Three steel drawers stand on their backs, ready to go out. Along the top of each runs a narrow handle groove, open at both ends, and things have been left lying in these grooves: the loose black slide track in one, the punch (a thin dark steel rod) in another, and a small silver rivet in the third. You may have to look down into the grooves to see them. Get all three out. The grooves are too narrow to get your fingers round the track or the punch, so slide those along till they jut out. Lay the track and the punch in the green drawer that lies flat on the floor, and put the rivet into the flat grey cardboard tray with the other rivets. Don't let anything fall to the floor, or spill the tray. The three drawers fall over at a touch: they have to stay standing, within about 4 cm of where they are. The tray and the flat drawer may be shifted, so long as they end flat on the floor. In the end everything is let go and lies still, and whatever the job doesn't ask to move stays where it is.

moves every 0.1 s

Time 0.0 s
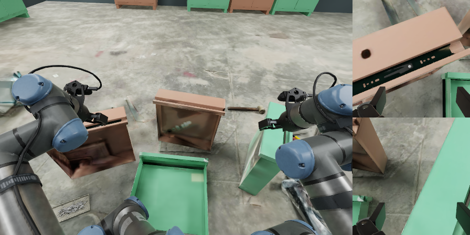C545 R601631358503588548600498496087 L420633365503588548600499495088

L501500501499499499500
L504501504496497497500
L508502509492495494500
L512503515488492492500
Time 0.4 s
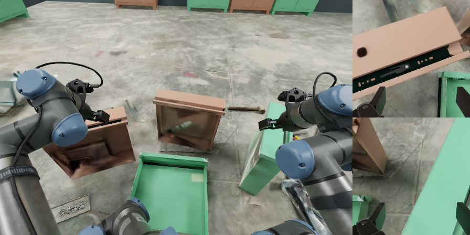C545 R601631358503588548600498496087 L421634367505590542600495500088

L516504520485490491500
L520507524482488493500
L525509527481487495500
L528512529481487498500
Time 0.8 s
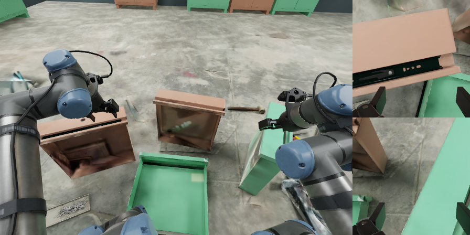C545 R601631358503588548600498496087 L429636375507597522598489517088

L530513529482487500500
L530514527484489502500
L529513523486491504500
L524511518490493504500
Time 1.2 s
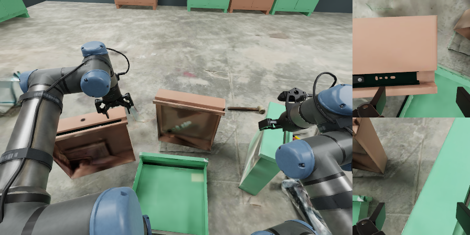C545 R601631358503588548600498496087 L440641384502600504595497531088

L516507512494495504500
L507503506498498502500
L502500502
hold
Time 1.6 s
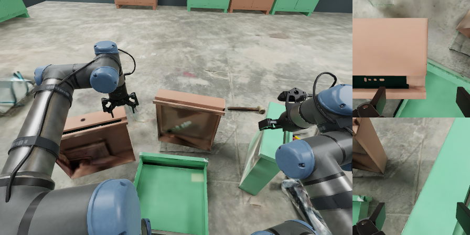C545 R601631358503588548600498496087 L443643386500600500594500534088

hold
hold
L501501500500500500460
L501503500500500500460
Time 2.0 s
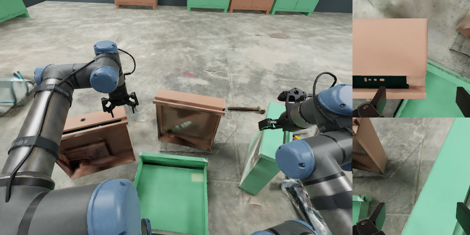C545 R601631358503588548600498496087 L443643386500600500594500534079

L501504500500500500460
L501504501500500500460
L502504501500500500460
L502505501500500500460
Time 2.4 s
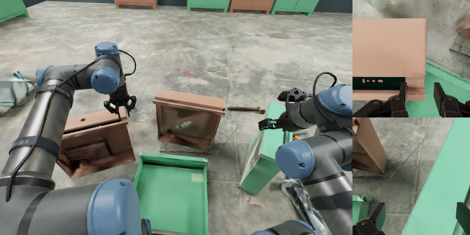C545 R601631358503588548600498496087 L443644386500600500594500534029

L502505500500500500463
L501505500500500500478
L501505500500500500493
L501506500
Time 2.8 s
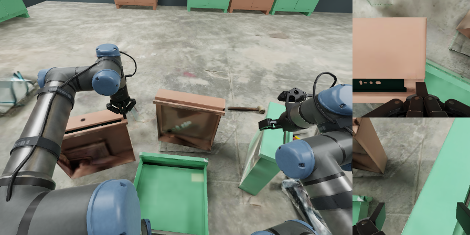C545 R601631358503588548600498496087 L444645386500600500594500534000

L501506500
L500506500
L500508500
L500510499
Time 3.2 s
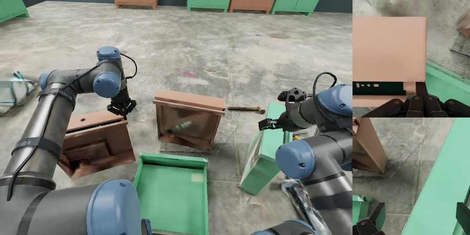C545 R601631358503588548600498496087 L444648386500600500594500534000

L496508498
L492505497
L487502495
L486502494
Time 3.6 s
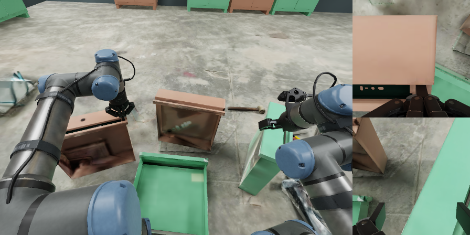C545 R601631358503588548600498496087 L441650385500600500594500534000

L485500494
L485500494
L485500494
L485501493
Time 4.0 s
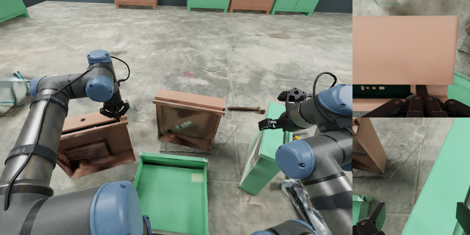C545 R601631358503588548600498496087 L435649383500600500594500534000

L485501493
L484501493
L484501493
L485500493
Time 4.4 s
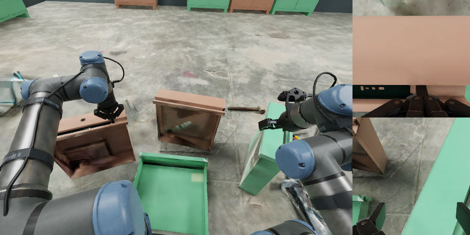C545 R601631358503588548600498496087 L430650382500600500594500534000

L485500493
L485500494
L485501494
L485501493
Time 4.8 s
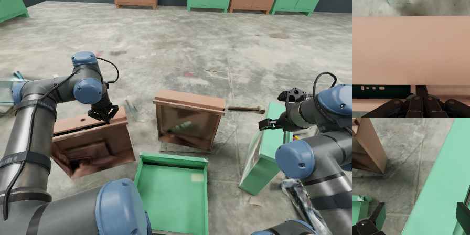C545 R601631358503588548600498496087 L424649379500600500594500534000

L485501493
L485501493
L491501496
L494501497
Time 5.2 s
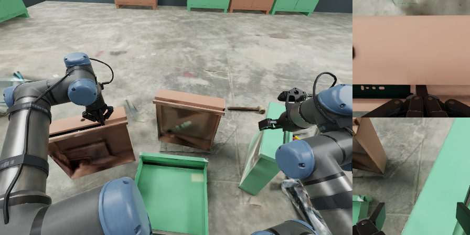C545 R601631358503588548600498496087 L420650378500600500594500534000

L496500498
L497493498
L499486499
L500473500500500500540
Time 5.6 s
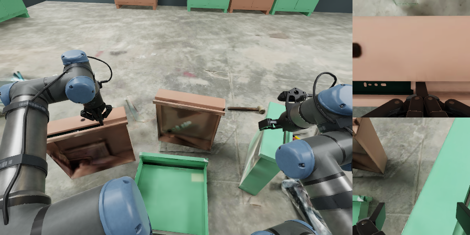C545 R601631358503588548600498496087 L419646377500600500594500534000

L499465500500500500540
L499474500500500500540
L499489500500500500537
L500501500499500499524
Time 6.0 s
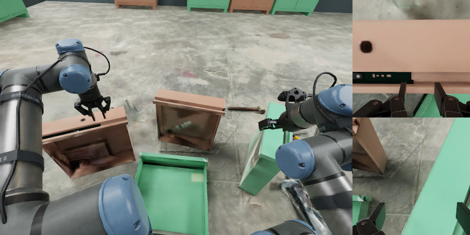C545 R601631358503588548600498496087 L419638377500600500594500534044

L500501500500500499512
hold
hold
L499500500
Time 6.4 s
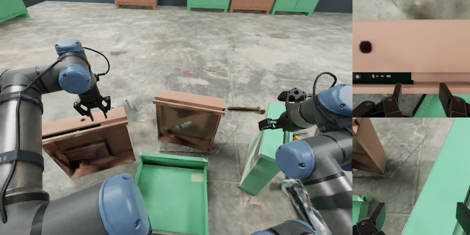C545 R601631358503588548600498496087 L419639377500600500594500534050

L497500500500502500500
L494500499500504500500
L490500499500507500500
L486501499500509500500
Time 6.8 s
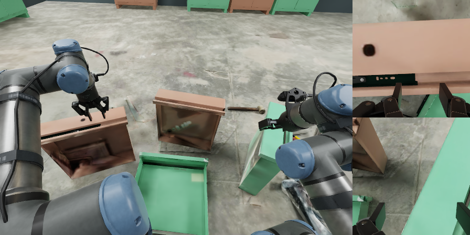C545 R601631358503588548600498496087 L416639377500600500596500528050

L482501499500511500500
L479501498500512500500
L477501497500514500500
L475500497500516500500
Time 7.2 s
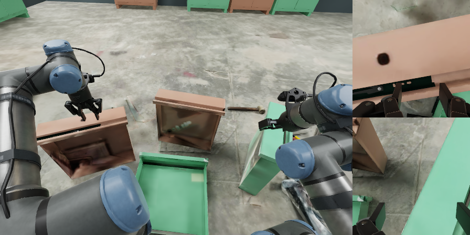C545 R601631358503588548600498496087 L409639376500600500599500513050

L472501496500517500500
L470501495500518500500
L469501493500519500500
L468501493500521500500
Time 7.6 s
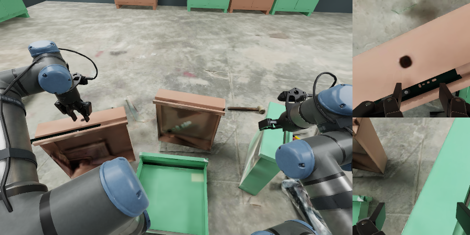C545 R601631358503588548600498496087 L398640374501600500599499489050

L466501492500521500500
L465501490500522500500
L465501489500522500500
L465501488501523501500
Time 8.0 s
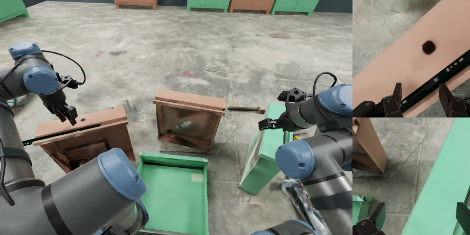C545 R601631358503588548600498496087 L387640371501600499594499466050

L465502487501522501500
L466502485500522500500
L468502485500522500500
L468502485500522500500
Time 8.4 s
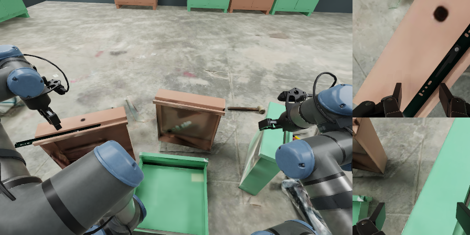C545 R601631358503588548600498496087 L374641366500600500579500438050

L469501484500521500500
L471501483500520500500
L473501484500519500500
L474502484500518500500
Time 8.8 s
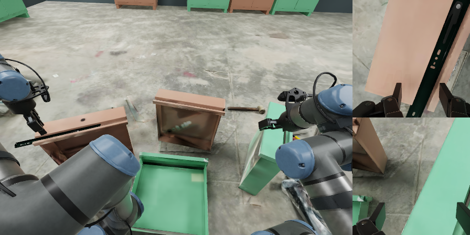C545 R601631358503588548600498496087 L363641361500600500561500420050

L476502485500517500500
L478501485500516500500
L480500487500514500500
L483501488500512500500
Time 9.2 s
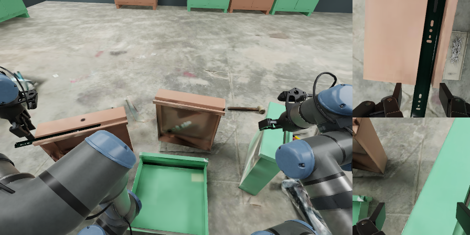C545 R601631358503588548600498496087 L355642356500600500544500410050

L486501490500510500500
L489501491500509500500
L492500494500506500500
L495500496500504500500
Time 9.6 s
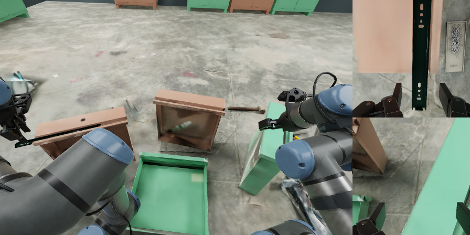C545 R601631358503588548600498496087 L352642353500600500535500406050

L498500498
hold
hold
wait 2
L500505500
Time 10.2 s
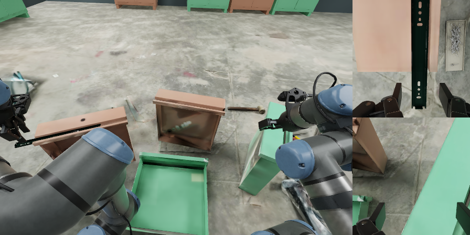C545 R601631358503588548600498496087 L351642353500600500534500406050

L500510500
L500514500
L501514500
L501514500
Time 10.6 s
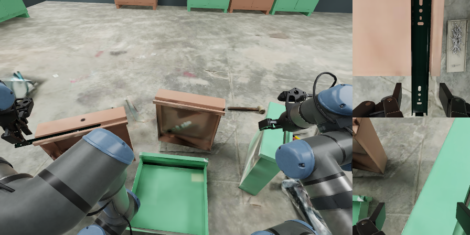C545 R601631358503588548600498496087 L351647353500600500534500406050

L501514499
L500513500
L500512500
L500507500500500500460
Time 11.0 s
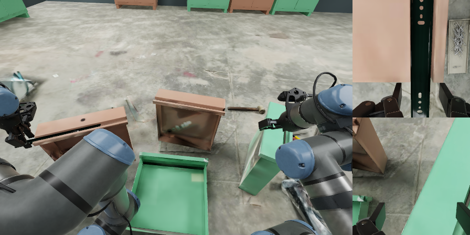C545 R601631358503588548600498496087 L351651352500600500534500406050

L500504500500500500460
L500500500500500500460
L500500500500500500466
L500500500500500500476
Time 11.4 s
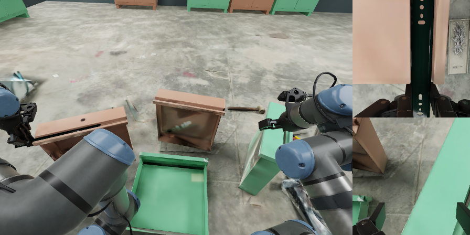C545 R601631358503588548600498496087 L351652352500600500534500406024

L500500500500500500476
L500500500500500500476
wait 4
L500492500
L500485500
L500466500
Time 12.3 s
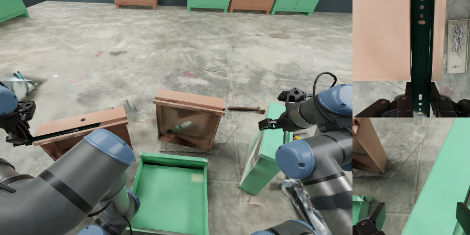C545 R601631358503588548600498496087 L351648352500600500534500406024

L500454500
L499464501
L499485500
L500501500
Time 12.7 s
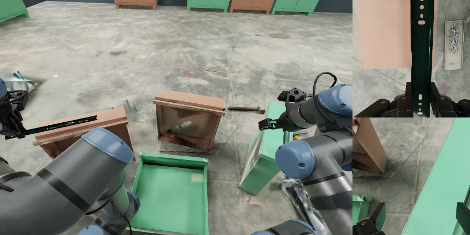C545 R601631358503588548600498496087 L351638352500600500534500406024

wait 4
L505500503500502500490
L521500511500506500490
L545500521501512500490
L570500528501518500490
L589500529501524500490
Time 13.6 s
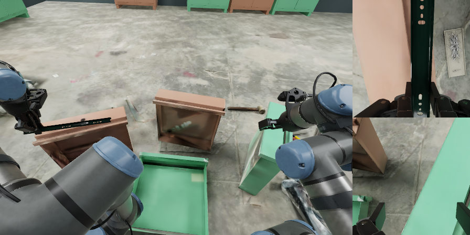C545 R601631358503588548600498496087 L369638359500600500518500402024

L605500525500528501490
L617502516501531501490
L623504504501533501490
L622506490501534500490
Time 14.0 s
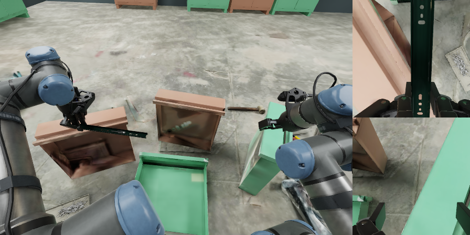C545 R601631358503588548600498496087 L411639363499600502479501402024

L616507478501534500490
L606509468501532500490
L594510461501530500490
L578510459500527500490
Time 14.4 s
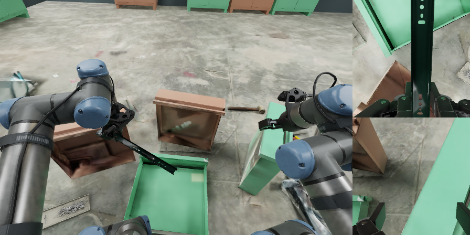C545 R601631358503588548600498496087 L444642352500600503447502415024

L561509461500523500490
L543507468500517500490
L526505479500511500490
L511502490500505500490
